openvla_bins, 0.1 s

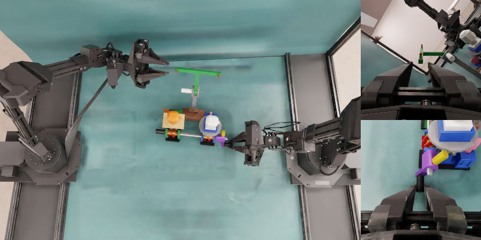R 184 89 1021, -79 11 61, 9 -95 29, 14. L -49 -160 881, 94 25 -24, -5 78 62, 28. Camera 1039, -1 -28 -96

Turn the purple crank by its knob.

128 128 129 128 128 128 112 138 127 128 128 128 130 104
